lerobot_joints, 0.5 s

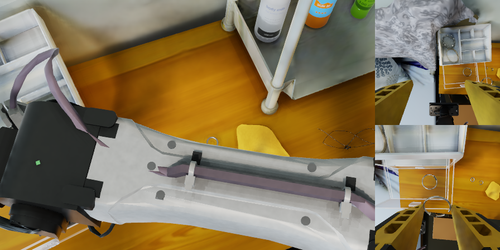R joints 56 105 99 -75 11 51, 237 63 180, 24 3 -97, 7 -100 -2, 47. L joints 12 78 99 -83 7 10, 282 268 310, 47 -2 -88, -1 -100 2, 94. Camera 68 1 743, 32 -14 -94, -39 -92 0
{"right_j1.pos": 55.5, "right_j2.pos": 104.5, "right_j3.pos": 99.2, "right_j4.pos": -75.3, "right_j5.pos": 10.7, "right_j6.pos": 50.6, "right_grip.pos": 50, "left_j1.pos": 12.0, "left_j2.pos": 77.7, "left_j3.pos": 98.6, "left_j4.pos": -83.3, "left_j5.pos": 7.2, "left_j6.pos": 10.4, "left_grip.pos": 100}

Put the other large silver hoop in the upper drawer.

{"right_j1.pos": 55.7, "right_j2.pos": 113.6, "right_j3.pos": 101.9, "right_j4.pos": -68.7, "right_j5.pos": 13.4, "right_j6.pos": 51.2, "right_grip.pos": 44, "left_j1.pos": 12.0, "left_j2.pos": 77.7, "left_j3.pos": 98.6, "left_j4.pos": -83.3, "left_j5.pos": 7.2, "left_j6.pos": 10.4, "left_grip.pos": 100}
